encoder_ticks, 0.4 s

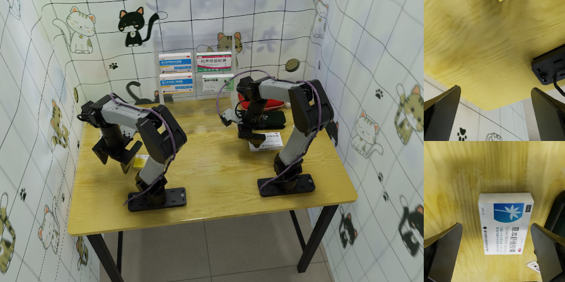R joints 22 79 49 -55 -10 -65, 204 -152 62, 2 19 -98, 100 -6 1, 86. L joints 45 66 49 -72 5 82, 99 358 103, 7 -5 -100, -59 -81 0, 87. Camera -692 134 1069, 66 -9 -74, -13 -99 0
2294,2949,2602,1427,1935,1309,86,2566,2801,2605,1224,2103,2976,87

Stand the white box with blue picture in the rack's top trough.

2294,2971,2618,1433,1921,1307,87,2566,2801,2605,1224,2103,2976,87
